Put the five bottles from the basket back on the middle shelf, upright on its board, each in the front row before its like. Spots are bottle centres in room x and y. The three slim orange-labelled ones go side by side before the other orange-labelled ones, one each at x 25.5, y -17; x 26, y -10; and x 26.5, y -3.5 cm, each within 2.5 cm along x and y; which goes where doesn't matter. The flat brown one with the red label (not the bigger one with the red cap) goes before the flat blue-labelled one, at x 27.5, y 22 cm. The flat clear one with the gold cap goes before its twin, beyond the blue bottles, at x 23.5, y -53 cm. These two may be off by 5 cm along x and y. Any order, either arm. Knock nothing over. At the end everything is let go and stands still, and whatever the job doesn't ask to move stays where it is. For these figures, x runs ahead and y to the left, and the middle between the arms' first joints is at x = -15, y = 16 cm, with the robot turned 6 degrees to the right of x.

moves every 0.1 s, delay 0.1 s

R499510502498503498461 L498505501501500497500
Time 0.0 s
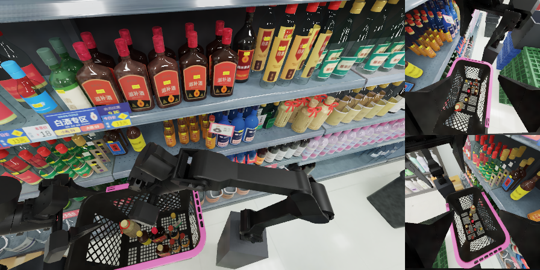C549 R455616300425564514519501598085 L430616287567567533545499411087

R498520503496506497461 L496511501503499494500
R497539506492511494474 L493523503506498489500
R495551509490514493500 L490529504507497485500
R495562511489518491510 L487537505509496482500
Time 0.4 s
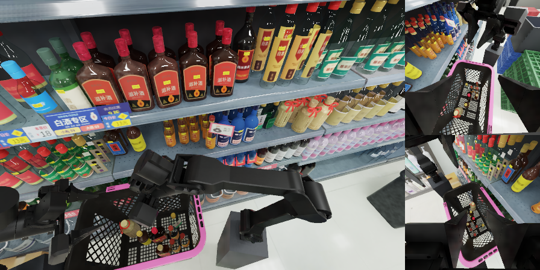C549 R454626301430570517529506595042 L428623287573558538547499412087

R494566511489520491500 L486539505510496480500
R494568511490521491500 L487537504510497481500
R494568511491520491500 L488531504509497483500
R494567511493520491500 L492522502506498488500
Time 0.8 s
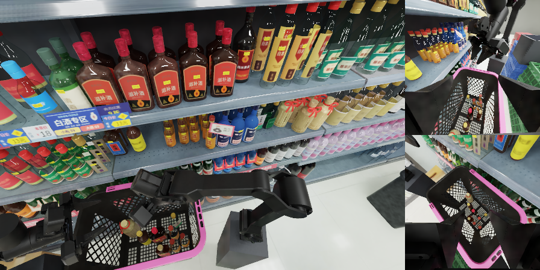C549 R453652306446580525556512582045 L423638290582532548551498414087

R495567511493521492500 L494515501504499492500
R495567511494522492500 L497509501502499496500
R495568510495522493500 L498505501502499498500
R495568511497521493500
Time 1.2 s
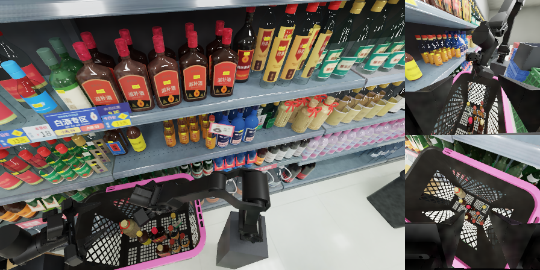C549 R452679311465588532579510561045 L421643290584520551552497415087

R496567511498520494500
R497566511499518495500
R499567511500517495500
R502567511500515496500
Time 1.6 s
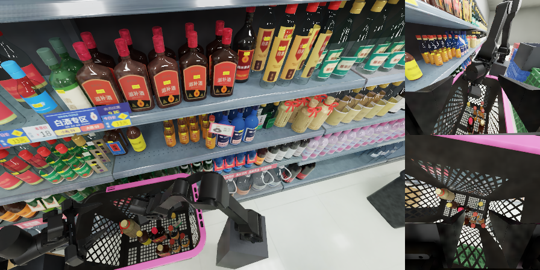C549 R451706315482591538593503538045 L420644290584520551552497415087

R503567511500513497500
R507566511500509499500
R510565511500507499500
R511558510500505500500
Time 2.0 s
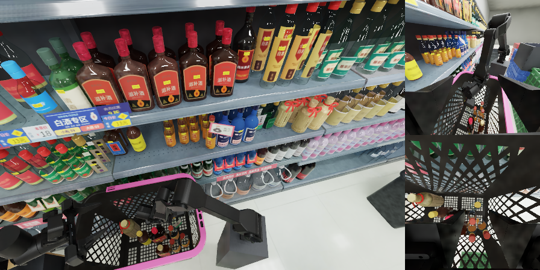C549 R454733319492591540597499522045 L420643290584520551552497415087

R509550509500504500500
R506534506
R504521503
R500509501
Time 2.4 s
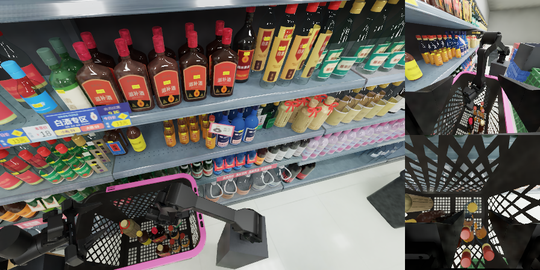C549 R458750322495591541598498518045 L421643290584520551552497415087

R500503500
hold
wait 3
R495508501500498501500
R490516502501495501500
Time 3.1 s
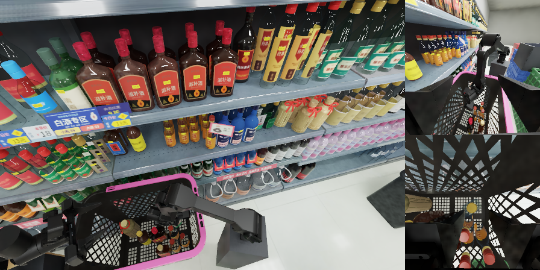C549 R458752322494591541598498518045 L421643290584520551552497415086

R490521502501494501500
R493521502500496500500
R496521502
R497520503
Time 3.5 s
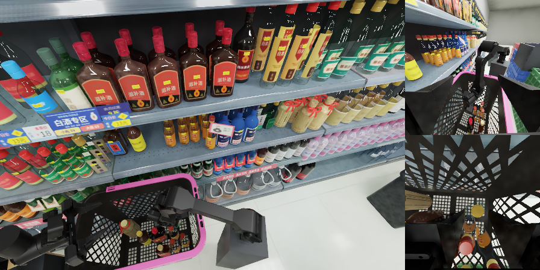C549 R455760323491591541597499524045 L421643290584520551552497415086

R499515502
R499510501
R499505501
R500502500
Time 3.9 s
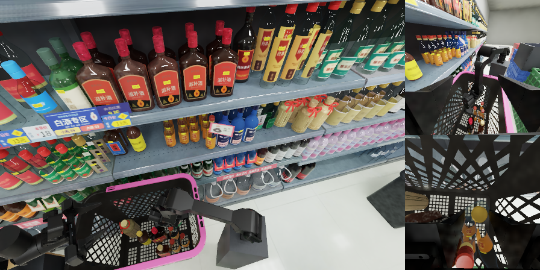C549 R455766324491591540597499524045 L421643290584520551552497415086

hold
hold
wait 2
R500500500500500500460
R499500501500500500460
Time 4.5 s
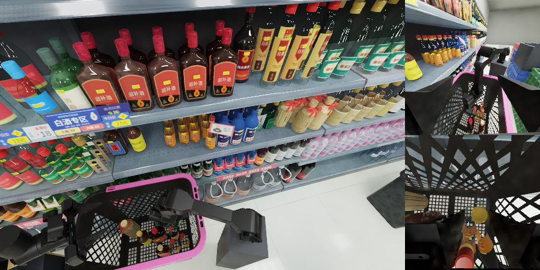C549 R455766324491591540597499524038 L421643290584520551552497415086

R500500500500500500469
R500500500501500500477
R500500500500500500478
R500500501500500500478
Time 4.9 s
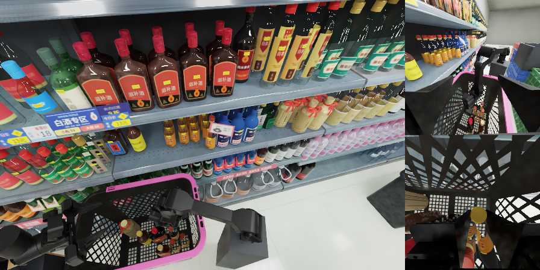C549 R455766324491591540597499524023 L421643290584520551552497415086

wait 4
R499493501
R499487502
R499480503
R498475504
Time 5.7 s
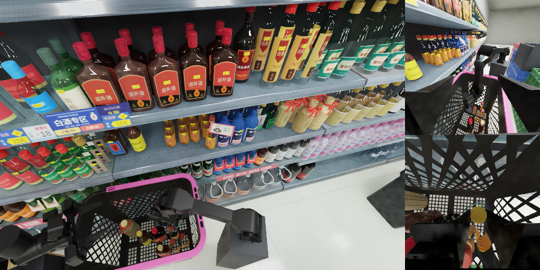C549 R455763324492591540597498524023 L421643290584520551552497415086

R498462505
R498451505
R499439505
R499431506
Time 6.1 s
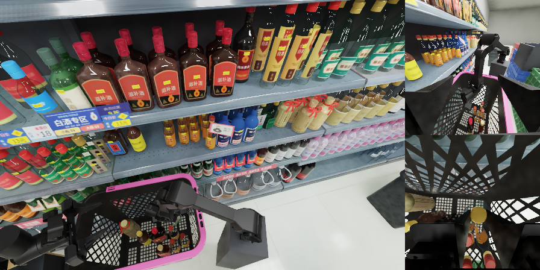C549 R455748326491591540597498524023 L421643290584520551552497415086

R499428507
R499428507
R500428506
R501428506501500501490
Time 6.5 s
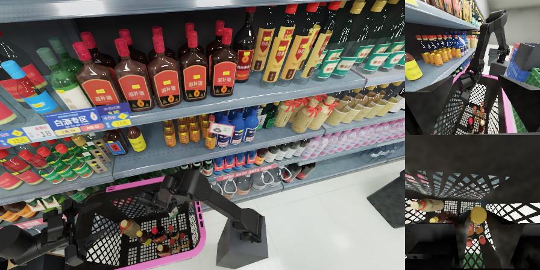C549 R453720328491591540597499524023 L421643290584520551552497415086

R503428506 L505502505
R504428506 L509505509501499499500
R507428506 L518509519502496497500
R509428506 L526513525503494496500
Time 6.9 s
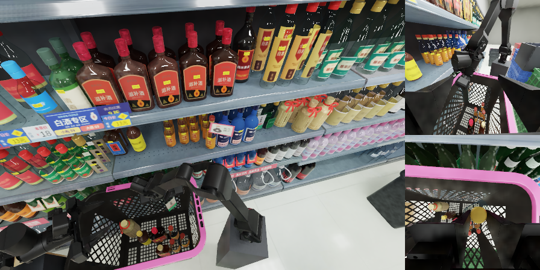C549 R454692331491591540597499524023 L423645293583519552553497416086

R512429506 L535518535504492495500
R514429506 L541520541504491494500
R517430505 L545521544504491494500
R519430505 L544522545504491494500
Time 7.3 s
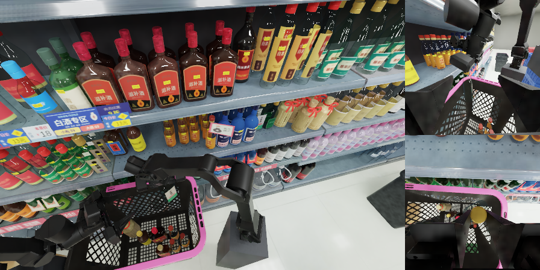C549 R459664333491591540597499524023 L437653306578511561562498421086

R518437504 L539520539504492495500
R517445504 L534516534503493495500
R511462503 L524511523502495496500
R507475502 L515506516501496498500
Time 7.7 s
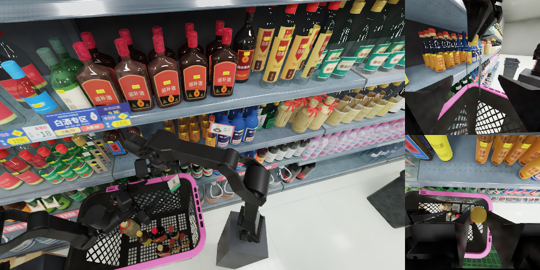C549 R465641335491591540597499524023 L452661321572503570570498428086

R503488501 L506503507
R501495500 L503501502
R500498500
hold
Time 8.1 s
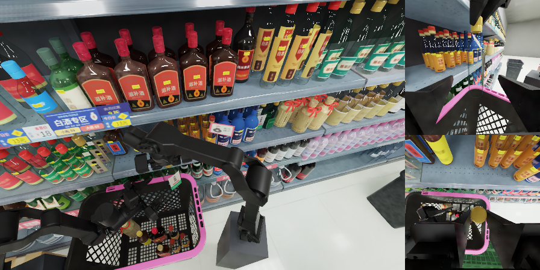C549 R466637336491591540597499524023 L454663324570502571572498430086

hold
R499498501
hold
hold
hold
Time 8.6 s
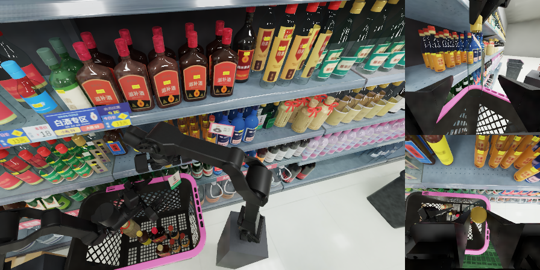C549 R466636336490591540597499524023 L455663324570502572572498430086

hold
L506499506
L512497512
L516497517
L517498519
L519497519
